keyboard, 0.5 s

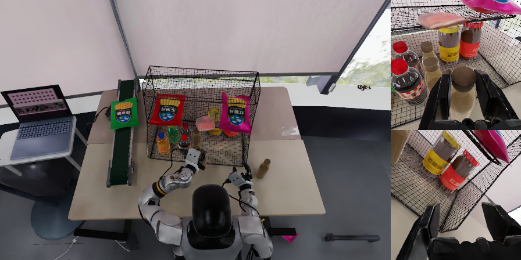R 191 987 457, -8 17 98, 74 -65 17, 50. L 16 929 499, 42 25 87, 90 -3 -43, 26. Camera 1129, -1 83 55, 100 1 0

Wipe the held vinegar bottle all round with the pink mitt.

R> d48 f31 s30 k2 e9 j18 z8 L> d25 f16 w45 k1 q3 j1 x26
